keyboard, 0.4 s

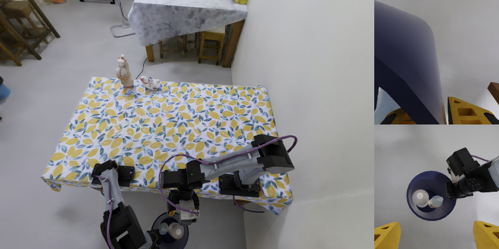R -6 748 36, -16 76 -63, -96 -25 -7, 64. L -160 1090 -66, -4 100 1, -98 -4 -20, 11. Camera 842, 2 86 51, 100 -2 0

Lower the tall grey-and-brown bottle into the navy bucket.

L> d8 f56 s3 e4 l1 x11
